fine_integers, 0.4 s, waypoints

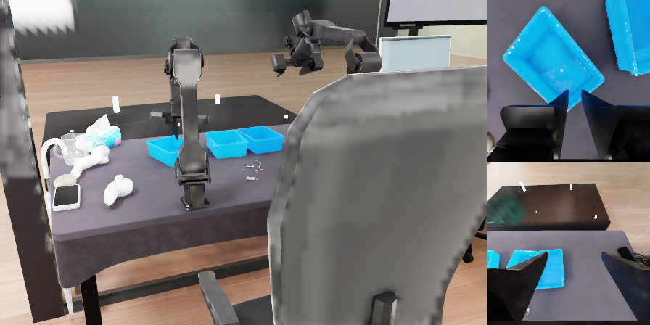R 354 -235 270, 75 -1 -66, -3 -100 -1, 85. L 331 177 90, 12 -2 -99, -43 -90 -4, 19. Camera -1027 516 521, 86 -36 -35, -38 -92 0
35418,-23524,26999,-28627,499,-12915,8542,33125,17693,8961,-30475,6868,-1927,1947

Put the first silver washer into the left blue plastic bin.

35413,-23503,26982,-28619,490,-12939,8542,29208,10979,7480,-28719,12396,-1562,1939
